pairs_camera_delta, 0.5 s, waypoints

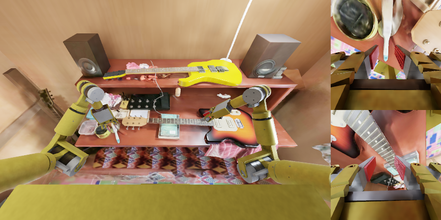R 262 49 766, -41 36 84, -58 61 -54, 43. L -362 125 770, 0 66 75, 86 -39 34, 37. Base. Head 0 49. Camera 752, 0 -66 -75

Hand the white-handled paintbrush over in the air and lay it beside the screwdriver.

R: position x=+0 y=+0 z=+0 grip=+2 | L: position x=+3 y=+47 z=+53 rotation rx=+0.3 ry=+2.6 rz=+2.1 grip=-1 | base forward=+0 left=+0 turn_left=+0.0 | head pan=+0.0 tilt=-0.1
